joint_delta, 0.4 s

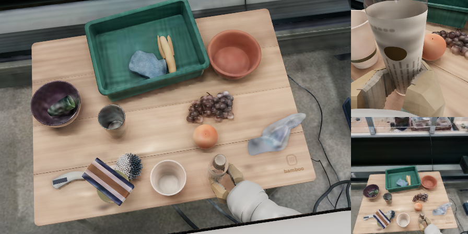R joints -87 81 87 115 -59 22 -206, 383 -126 49, 71 56 -43, 62 -79 0, 47. Camera 154 18 1082, 36 -5 -93, -14 -99 0

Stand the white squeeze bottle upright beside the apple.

R506509491494495498495459
